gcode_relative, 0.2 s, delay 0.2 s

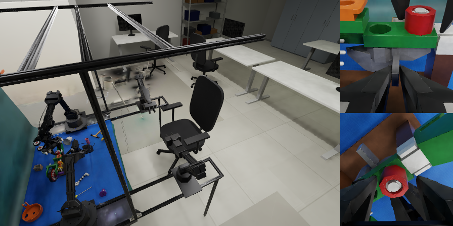R 113 -70 126, -2 1 -100, -70 -71 0, 42. L 82 -39 74, 98 -12 -14, -12 -99 -1, 7. Camera -346 1033 1182, -32 -70 -63, -91 42 0

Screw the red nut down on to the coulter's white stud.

T1 G91 G1 X0.7 Y-0.2 Z0.7 A0.3 B0.2 C-0.5 S0.0
T2 G91 G1 X0.5 Y-0.5 Z-0.1 A0.0 B0.0 C-0.5 S0.0
